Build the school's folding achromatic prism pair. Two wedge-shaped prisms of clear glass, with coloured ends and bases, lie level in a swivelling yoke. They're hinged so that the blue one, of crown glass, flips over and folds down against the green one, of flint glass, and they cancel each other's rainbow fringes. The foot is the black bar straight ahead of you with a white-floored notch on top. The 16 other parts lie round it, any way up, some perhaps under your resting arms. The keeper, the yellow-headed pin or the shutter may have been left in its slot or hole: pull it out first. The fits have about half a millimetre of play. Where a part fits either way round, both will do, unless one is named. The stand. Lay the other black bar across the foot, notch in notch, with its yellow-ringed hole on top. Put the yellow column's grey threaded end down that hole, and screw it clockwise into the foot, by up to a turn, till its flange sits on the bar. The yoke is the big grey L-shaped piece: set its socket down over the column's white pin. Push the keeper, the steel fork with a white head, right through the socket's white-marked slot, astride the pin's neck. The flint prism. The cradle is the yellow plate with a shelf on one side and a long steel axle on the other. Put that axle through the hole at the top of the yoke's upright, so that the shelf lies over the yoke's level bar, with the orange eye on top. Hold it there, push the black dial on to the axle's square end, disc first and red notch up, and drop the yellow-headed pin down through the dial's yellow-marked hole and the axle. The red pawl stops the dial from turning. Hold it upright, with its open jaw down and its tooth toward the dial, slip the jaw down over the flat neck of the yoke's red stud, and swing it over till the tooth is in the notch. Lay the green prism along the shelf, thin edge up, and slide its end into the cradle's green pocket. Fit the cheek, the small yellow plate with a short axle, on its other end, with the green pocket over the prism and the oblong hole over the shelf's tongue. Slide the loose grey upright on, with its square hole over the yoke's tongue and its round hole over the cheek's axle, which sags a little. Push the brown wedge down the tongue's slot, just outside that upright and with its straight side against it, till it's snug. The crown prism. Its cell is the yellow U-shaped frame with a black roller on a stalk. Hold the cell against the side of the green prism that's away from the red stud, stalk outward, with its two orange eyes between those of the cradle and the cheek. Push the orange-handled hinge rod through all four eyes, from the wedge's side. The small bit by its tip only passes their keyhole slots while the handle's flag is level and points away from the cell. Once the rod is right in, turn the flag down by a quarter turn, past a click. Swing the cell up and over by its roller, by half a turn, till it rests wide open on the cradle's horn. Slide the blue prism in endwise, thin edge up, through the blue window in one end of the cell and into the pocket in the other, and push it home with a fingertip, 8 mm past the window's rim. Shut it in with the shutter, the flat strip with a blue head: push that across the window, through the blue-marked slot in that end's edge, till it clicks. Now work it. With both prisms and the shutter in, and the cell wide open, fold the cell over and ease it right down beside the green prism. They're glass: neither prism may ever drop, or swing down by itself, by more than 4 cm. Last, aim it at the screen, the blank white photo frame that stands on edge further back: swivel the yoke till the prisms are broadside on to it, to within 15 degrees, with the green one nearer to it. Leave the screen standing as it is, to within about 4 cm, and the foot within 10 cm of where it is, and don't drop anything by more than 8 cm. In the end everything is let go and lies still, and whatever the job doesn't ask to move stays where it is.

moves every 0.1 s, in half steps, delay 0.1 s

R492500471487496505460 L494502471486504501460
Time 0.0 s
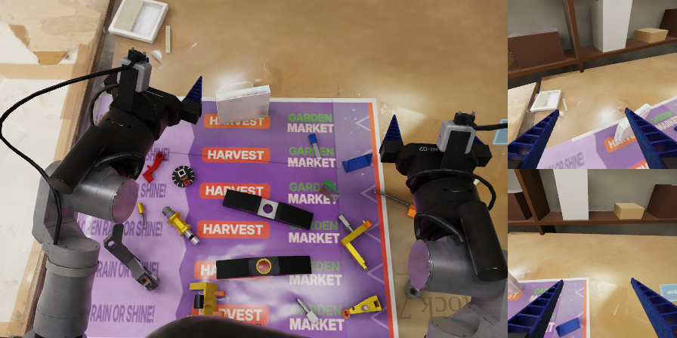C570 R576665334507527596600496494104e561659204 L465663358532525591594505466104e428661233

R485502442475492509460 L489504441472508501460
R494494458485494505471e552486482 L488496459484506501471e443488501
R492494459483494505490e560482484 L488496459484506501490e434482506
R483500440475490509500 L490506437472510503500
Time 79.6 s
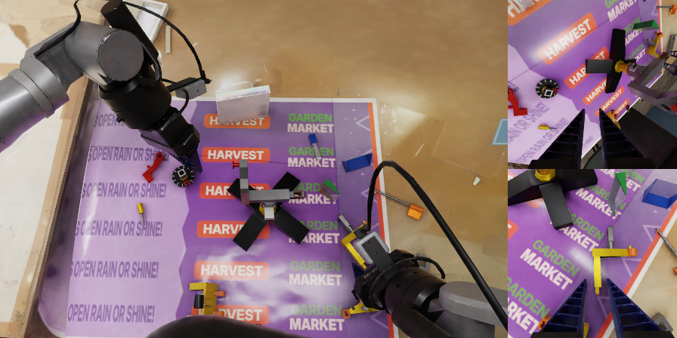C570 R553710279472584547581494558032e611602224 L475686316540588474574453453024e412610285

R497516507500500502500
R495514505
R495512507
R496510509
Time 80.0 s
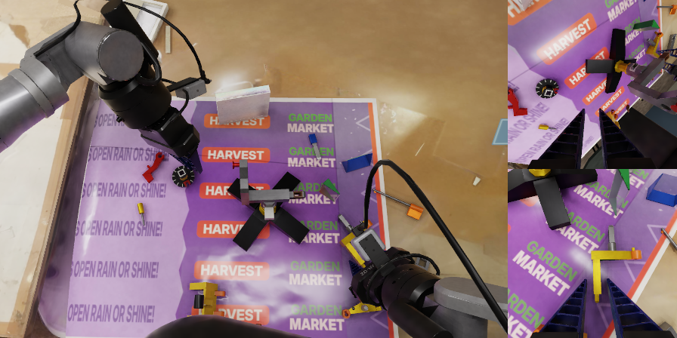C570 R552714280472583547581494559032e610605225 L475686316540588474574453453024e412610285

R499506504
R498506502
R496506503
R496502503500500500468
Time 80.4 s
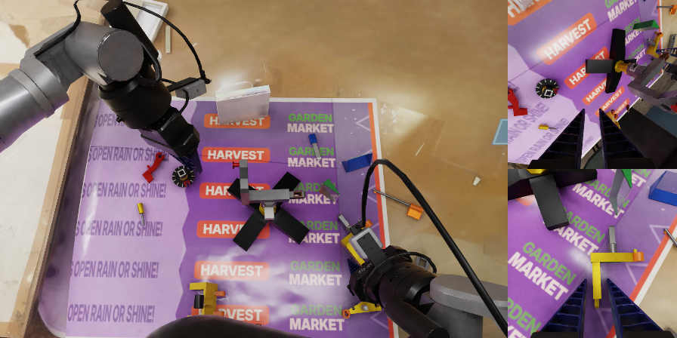C570 R552715281472583547581494558032e609606226 L475686316540588474574453453024e412610285

R498500502500500500468
R500500502500500500483e503504493
R500500502500500500490e502504491
R500500500500500502490
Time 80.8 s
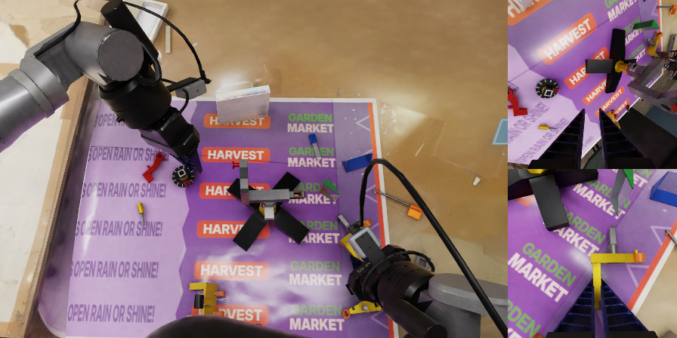C570 R551716281472583547581494559011e609607226 L475686316540588474574453453024e412610285

R500500500500500500490
hold
hold
hold
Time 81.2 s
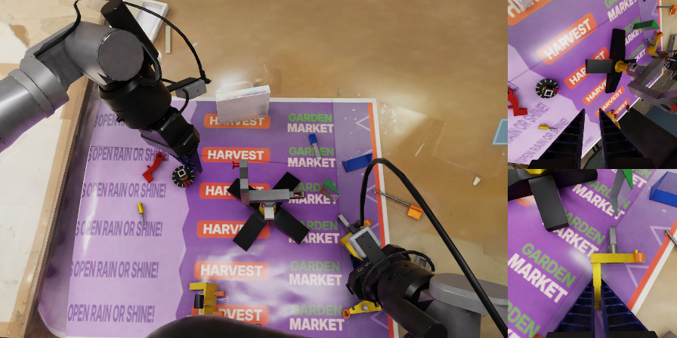C570 R552716282472583547581494559011e610607225 L475686316540588474574453453024e412610285

hold
R498460500502498500490
R496422503506496497490
R487424517519490492490
R477446519528484488490
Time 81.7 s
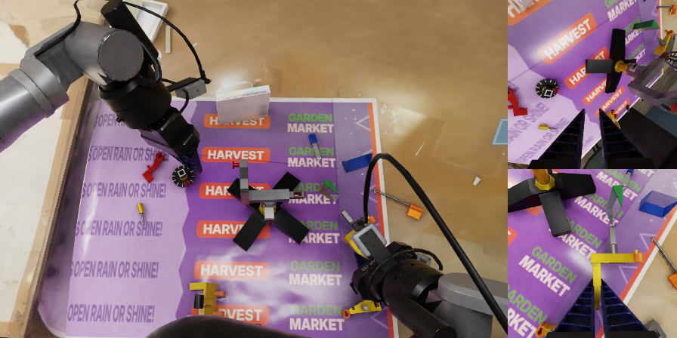C570 R552706282473582550579490560011e611602224 L475686316540588474574453453024e412610285

R475458517530484488490
R477460519530484486490
R477460517528484487490
R477458517528484488490
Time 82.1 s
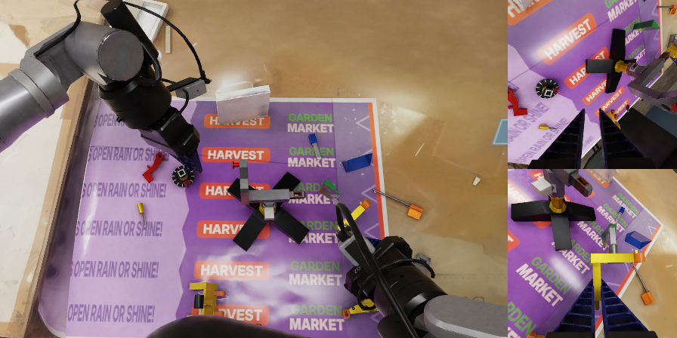C570 R547697287474572564569468564011e611604221 L475686316540588474574453453024e412610285

R477458519530484486490
R477460519530482486490
R477460517528482487490e499524482
R481462516528484487490e499524482
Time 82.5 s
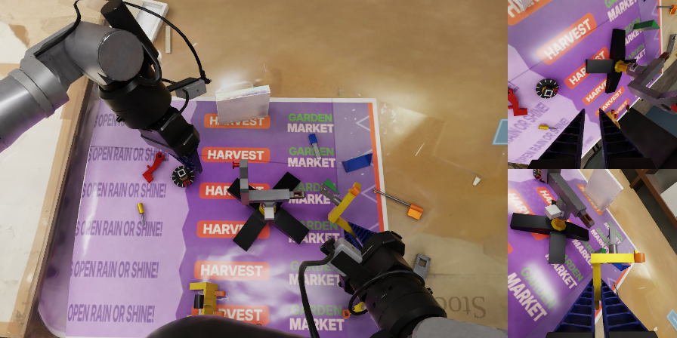C570 R543688291472559575556446563011e611608220 L475686316540588474574453453024e412610285

R477462519530486488490
R479468518530484486490
R481482518530484484490
R483492517530484484490
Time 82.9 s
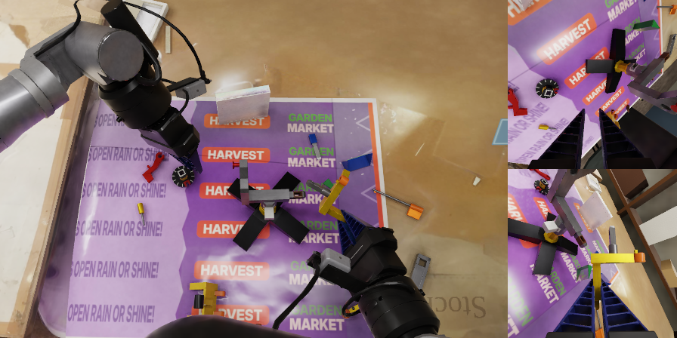C570 R538680295468544584542428554011e610613217 L475686316540588474574453453024e412610285

R483500516528484487490
R483504516528484487490
R483506516528484485490
R483506517528484485490
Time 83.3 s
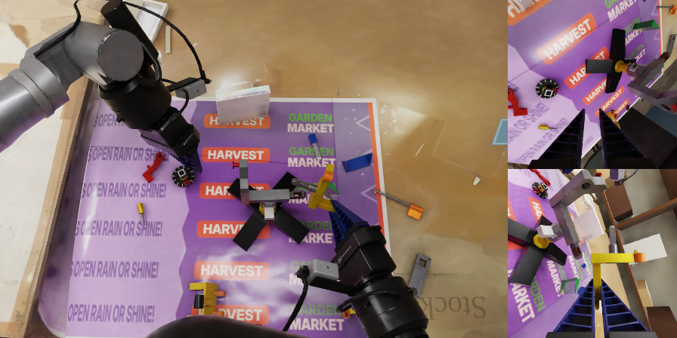C570 R534679299461528588528413541011e608619217 L475686316540588474574453453024e412610285

R483504517530484484490
R483504517530484484490
R483504517530486484490
R483502519530486484490
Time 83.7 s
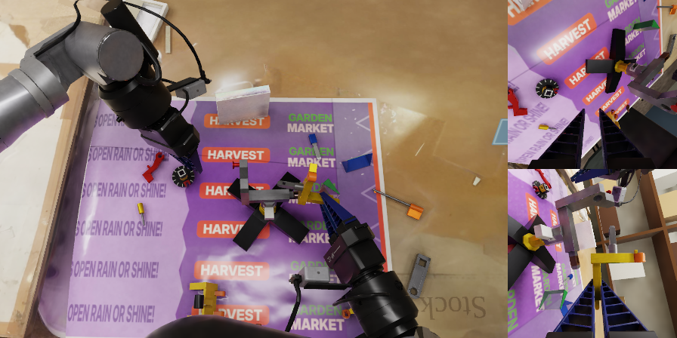C570 R529679303453513587514404522011e604625220 L475686316540588474574453453024e412610285

R483502519530484484490
R483502519530484484490
R482502512519490490490e483520507
R483502505505498495490e489514498
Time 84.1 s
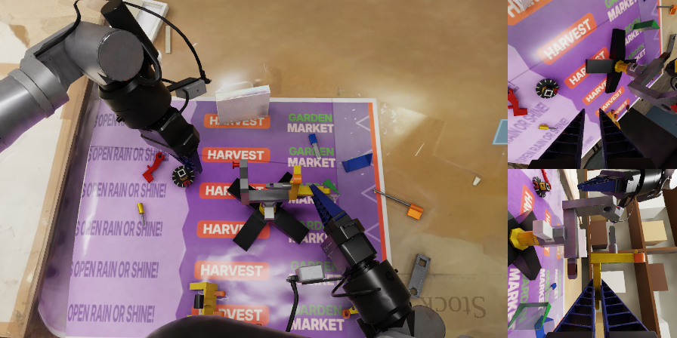C570 R525679306444501583502400503011e600630223 L475686316540588474574453453024e412610285

R484500503
R484498501502498500490
R484498501
R486500501
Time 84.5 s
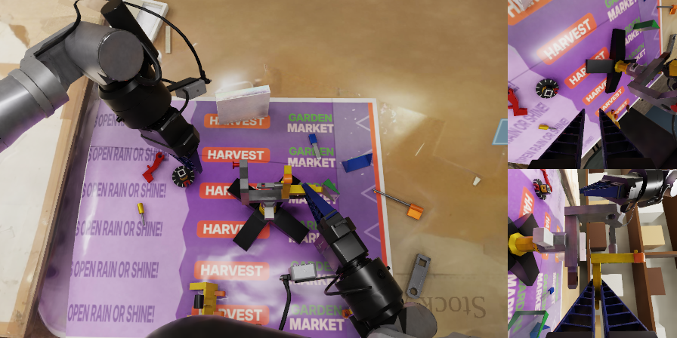C570 R522679307443501582501400501011e598632223 L475686316540588474574453453024e412610285

R486498501
R490498500
R496498499
R498500500
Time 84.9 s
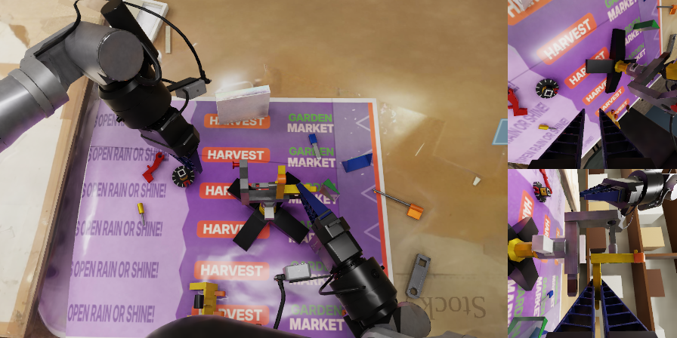C570 R520679307443501582500400501011e597633224 L475686316540588474574453453024e412610285

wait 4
R496500499502498502490
R489500498
R489500498
R489502498
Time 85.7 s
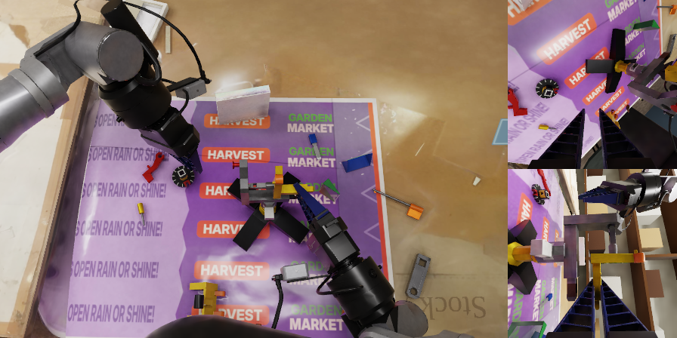C570 R518679307443499582501400500011e596634224 L475686316540588474574453453024e412610285

R489502498
R490500500
R488500500
R485498499
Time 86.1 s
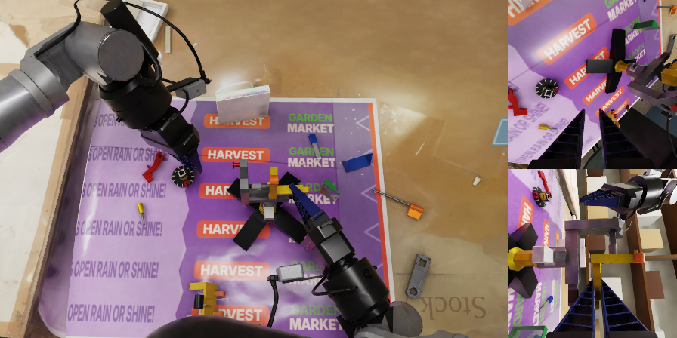C570 R516679307443499582501400500011e595635224 L475686316540588474574453453024e412610285

R485498499
R485498499
R487498498
R487500498
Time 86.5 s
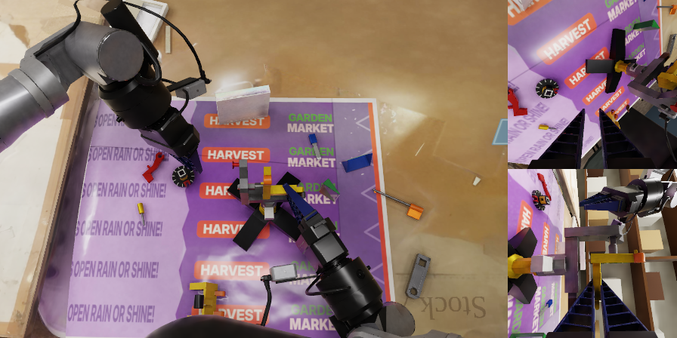C570 R514679307443499582501400500011e594636225 L475686316540588474574453453024e412610285

R485500499
R490500500
R490498500
R488498500
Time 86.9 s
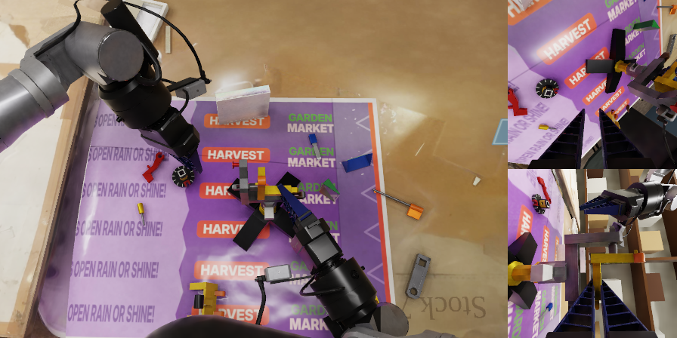C570 R511679306443499582501400500011e593637225 L475686316540588474574453453024e412610285

R487498498
R487500498
R485500499
R489500498
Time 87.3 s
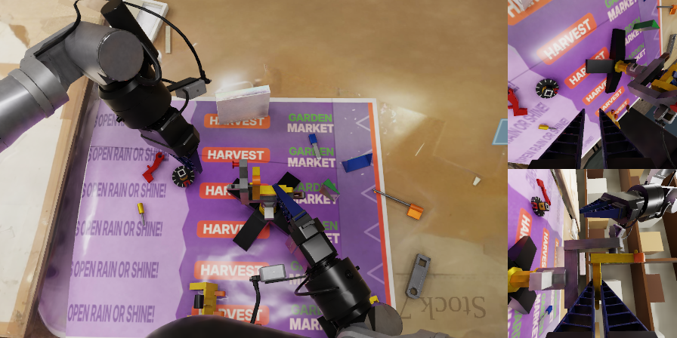C570 R509679306443499582501400500011e592638225 L475686316540588474574453453024e412610285

R494500499
R492500500
R494500499
hold
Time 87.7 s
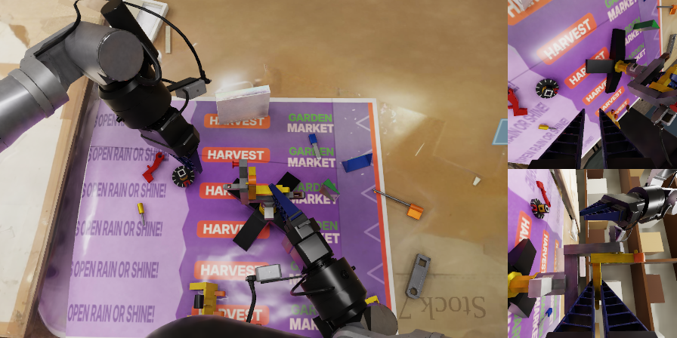C570 R508679307443499582501400500011e591639225 L475686316540588474574453453024e412610285

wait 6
R500500500
hold
hold
hold
L491514506509512506518
L480528512519524515518
L482532512522528518510
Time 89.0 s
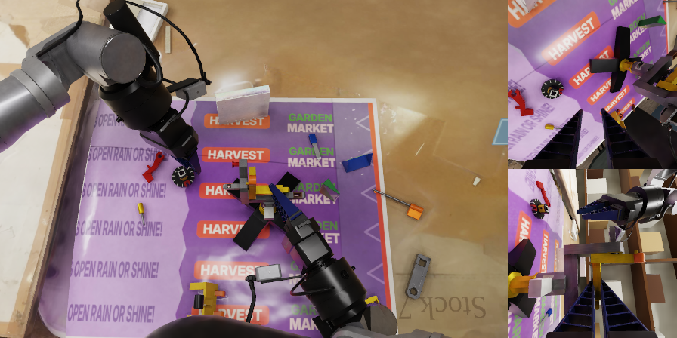C570 R507679307443499582501400500011e591639225 L472688318535591477573458447036e412610285

L482530512522528518500
L482530512523528516500
L482530512523528516500
L480530510522526518500
